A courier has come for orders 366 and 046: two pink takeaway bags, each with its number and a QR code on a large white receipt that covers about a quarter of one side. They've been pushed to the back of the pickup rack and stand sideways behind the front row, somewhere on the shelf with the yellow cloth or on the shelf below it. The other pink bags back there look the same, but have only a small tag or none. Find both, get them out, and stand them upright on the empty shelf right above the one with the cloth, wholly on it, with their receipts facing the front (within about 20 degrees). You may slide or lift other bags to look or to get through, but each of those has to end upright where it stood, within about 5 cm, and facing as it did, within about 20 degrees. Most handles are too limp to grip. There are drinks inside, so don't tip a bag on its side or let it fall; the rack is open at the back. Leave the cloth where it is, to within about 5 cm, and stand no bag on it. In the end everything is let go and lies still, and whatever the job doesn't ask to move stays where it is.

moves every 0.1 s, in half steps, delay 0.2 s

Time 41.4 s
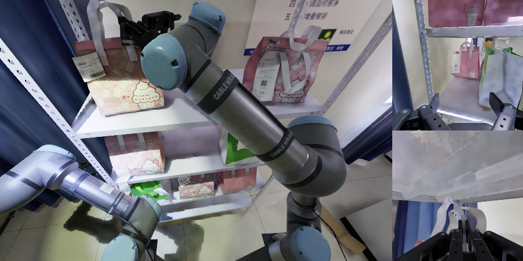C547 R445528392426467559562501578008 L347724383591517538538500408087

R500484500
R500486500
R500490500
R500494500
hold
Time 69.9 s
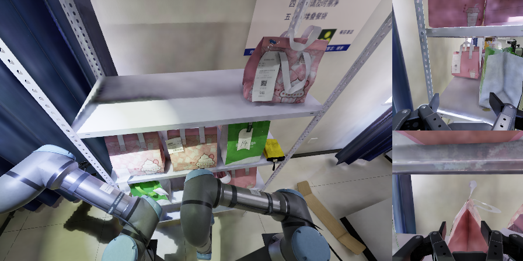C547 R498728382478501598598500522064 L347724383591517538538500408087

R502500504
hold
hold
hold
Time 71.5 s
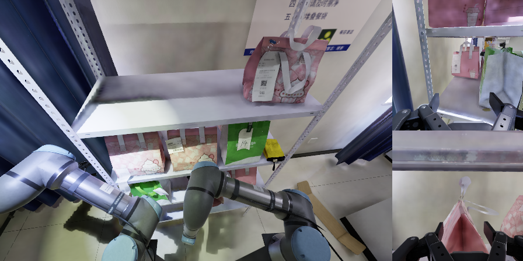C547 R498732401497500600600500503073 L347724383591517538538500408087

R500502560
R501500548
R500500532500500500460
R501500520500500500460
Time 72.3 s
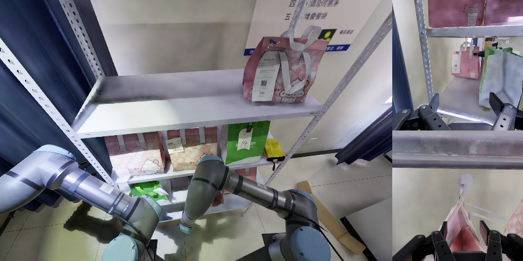C547 R498732411498500600600500502046 L347724383591517538538500408087

R500502500500500500463
R500502500500500500465
R500496500500500500465
R500492500500500500465
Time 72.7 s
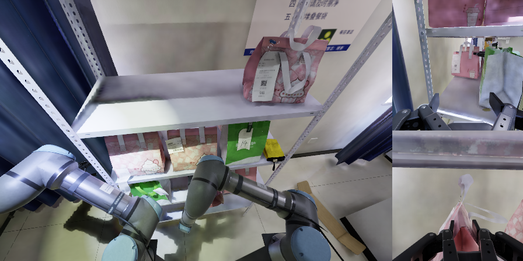C547 R498732412498500600600500502035 L347724383591517538538500408087

R500484500
R500476500
R500476500
R500482500
R500488500
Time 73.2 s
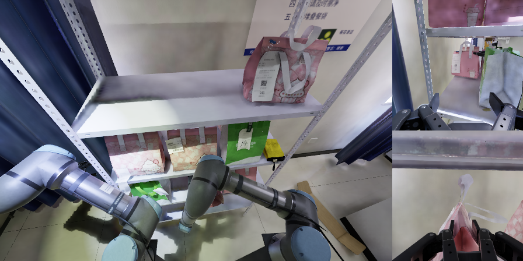C547 R498731412498500600600500502035 L347724383591517538538500408087

R498492502
R498494502
R498496502
hold
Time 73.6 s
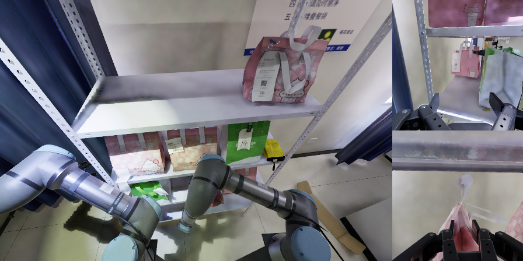C547 R498729412498500600600500502035 L347724383591517538538500408087

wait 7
R494500502
R486500503
R463500508
R441502508
R426502499498498500490
R417504487
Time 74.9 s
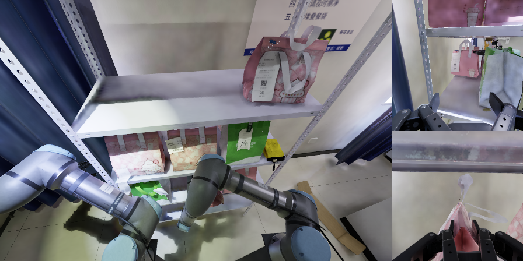C547 R495729413498499600600500502035 L347724383591517538538500408087

R422504463498496500490 L500500496500496500500
R430504441 L501500492500494500500
R445504414500494500490 L503502482500484500500
R461504393 L506500470500478500500
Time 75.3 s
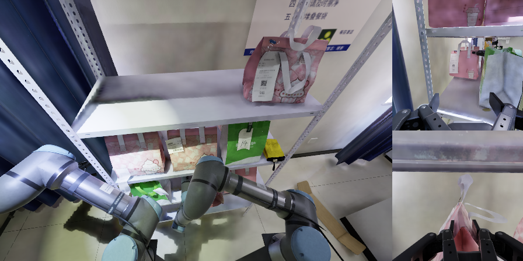C547 R485729410497500600600500503035 L347725383591517538539499408087

R478504372500494498490 L509500452500464500500
R493502359500494498490 L512500439500454502500
R504500346500494500490 L517500423500444502500
R512500336500494500490 L518500413500436502500
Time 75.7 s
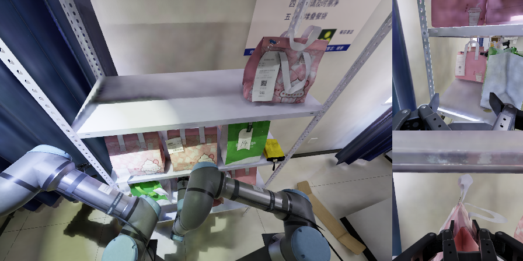C547 R481729397495500600600500505035 L348725379586517548548499413087

R517500327500494500490 L520500407500432500500
R521500323500494500490 L520498403500430500500
R524500319 L521498399500428500500
R526498317 L521498399500428500500
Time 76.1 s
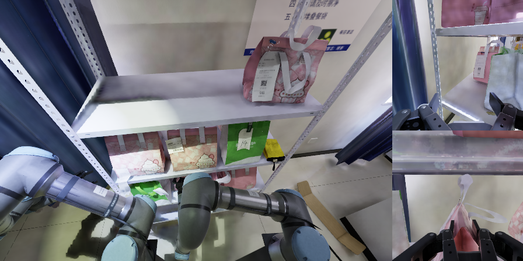C547 R482729380492500600600500508035 L350725369573518566567500426087

R528498315500496500490 L521496397500428500500
R528498315 L519496397500428500500
R530500314500496500490 L516496403500432500500
R530500314500494500490 L516496409500438500500
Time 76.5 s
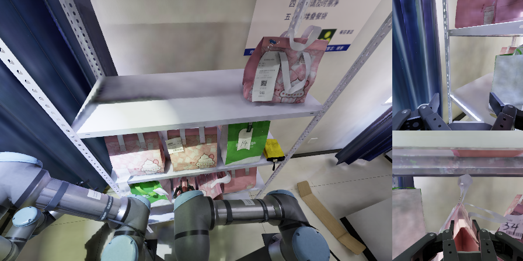C547 R485729355490500600600500510035 L352725356547518587588500452087

R534500314500494500490 L513496423502446500500
R536500312500492500490 L510496435502454500500
R540500314500490500490 L509496450500466500500
R546500315500486500490 L506496464500474500500
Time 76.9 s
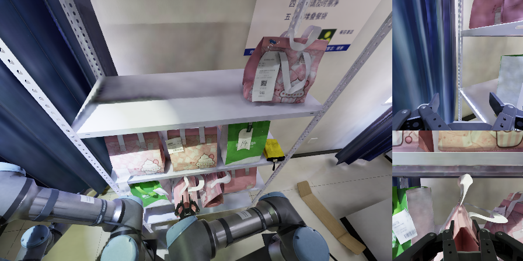C547 R488729333488500599599500512035 L354725345524517596597500476087

R547498325500482500490 L504496476500484500500
R549498337500476500490 L501498486500490500500
R539496356500468498490 L501498492
R532496374500464498490
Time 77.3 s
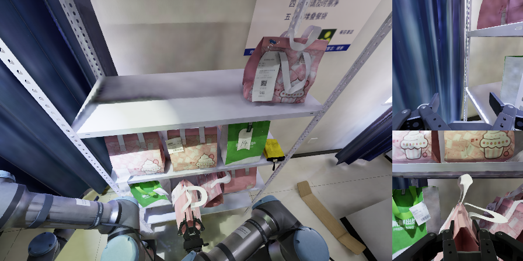C547 R493729310482500598598500518035 L355724341514517597599500486087

R515492397502454498490
R502490412502446500490
R482486435502436500490
R465480450500426500490
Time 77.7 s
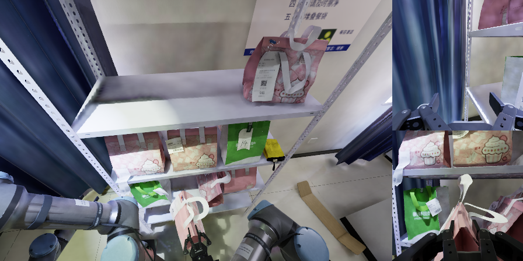C547 R496728296466500594594500534035 L355724340513517598599500487087

R452474475500420500490
R442468492500416500490
R441462510502418500490
R442458524502422500490
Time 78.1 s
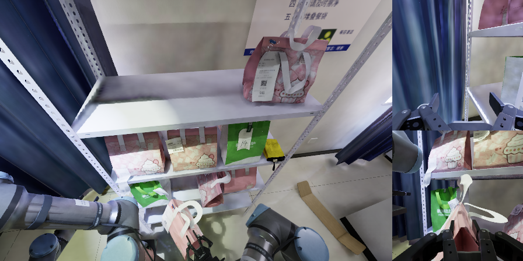C547 R491726291439500579579501561035 L355724340513517598599500487087

R452454535502430500490
R459450539502436500490
R471450542500444498490
R479448545500450498490
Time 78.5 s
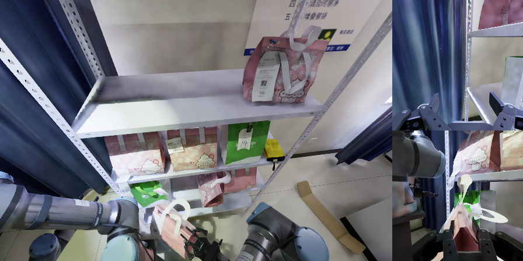C547 R484720294417499556556500583034 L355724340513517598599500487087

R491446546500454498490
R499444546500458500490
R507442545500464500490
R511442541500468500490
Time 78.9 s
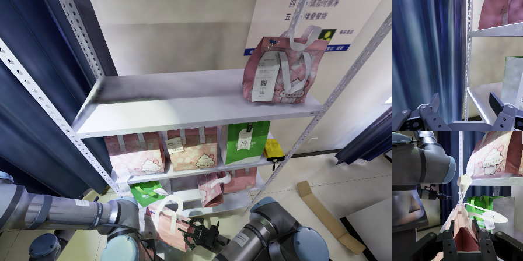C547 R481714299407500537537500593034 L355724340513517598599500487087

R514446535500474500490
R516452531500478500490
R515464523500484500490
R511472517500488500490
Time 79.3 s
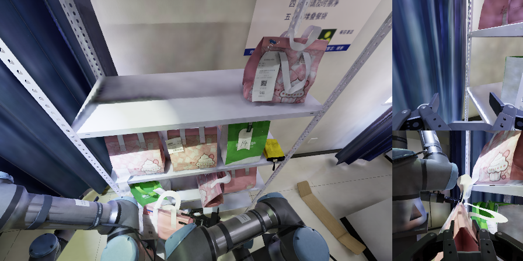C547 R482708304404500526526500596034 L355724340513517598599500487087

R507482510500492500490
R506490506
R504494504
hold
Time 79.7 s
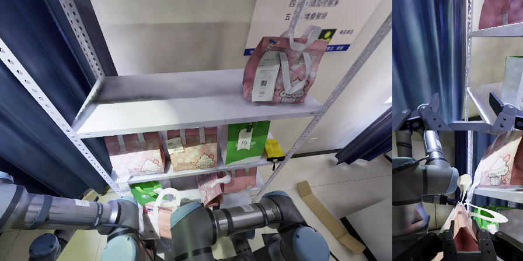C547 R483704306402499521521500598034 L355724340513517598599500487087

hold
hold
hold
hold
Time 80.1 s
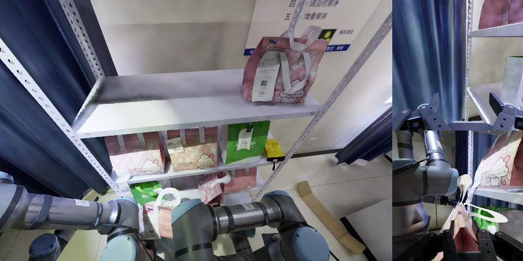C547 R483704306402499520520500598034 L355724340513517598599500487087

hold
R502496502
R502492504500498498490
R507478512500494500490
R511466519500490500490
R520442531500486500490
R530420540500482500490
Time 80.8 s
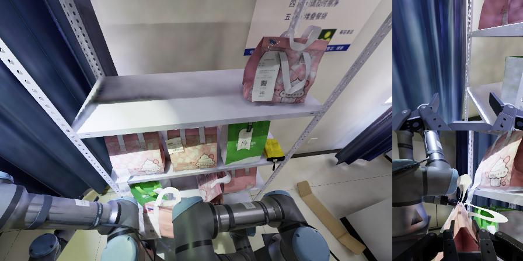C547 R484702307402500518518500598034 L355724340513517598599500487087

R539392549500480500490
R547370555500478500490
R551352555500480500490
R553342555500482500490
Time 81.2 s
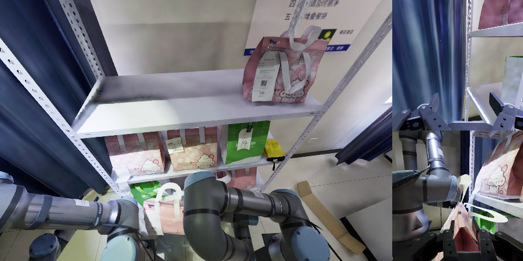C547 R487694312401500512512500599034 L355724340513517598599500487087

R551334549500484500490
R549328543500484500490
R542318537500486500490
R536308530500486500490
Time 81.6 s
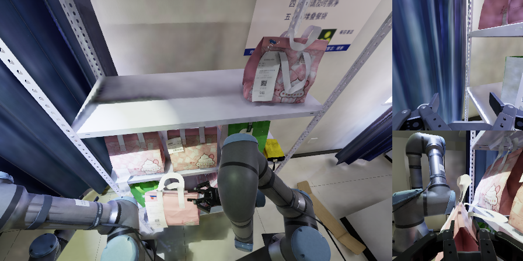C547 R492675318400500504504500600034 L355724340513517598599500487087

R525292522500488500490
R517278517500488500490
R503268508500488500490
R494262502500490500490
